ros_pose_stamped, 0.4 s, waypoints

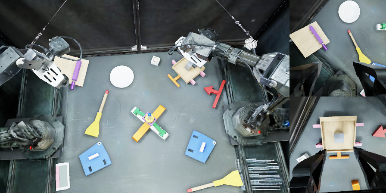R 289 -229 125, 16 -20 -97, -81 -59 -1, 57. L 175 298 277, 17 -16 -97, -72 -69 -1, 66. Camera -160 -4 981, 32 -1 -95, -7 -100 -1
right_pose: {position: {x: 0.2886, y: -0.2287, z: 0.1253}, orientation: {x: 0.884, y: -0.451, z: 0.116, w: 0.053}}
right_gripper: {position: 0.0568}
left_pose: {position: {x: 0.1748, y: 0.2983, z: 0.2773}, orientation: {x: 0.914, y: -0.389, z: 0.109, w: 0.042}}
left_gripper: {position: 0.0656}

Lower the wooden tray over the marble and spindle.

right_pose: {position: {x: 0.2917, y: -0.2336, z: 0.1015}, orientation: {x: 0.885, y: -0.447, z: 0.116, w: 0.067}}
right_gripper: {position: 0.0579}
left_pose: {position: {x: 0.1744, y: 0.2981, z: 0.2783}, orientation: {x: 0.914, y: -0.389, z: 0.109, w: 0.044}}
left_gripper: {position: 0.0655}
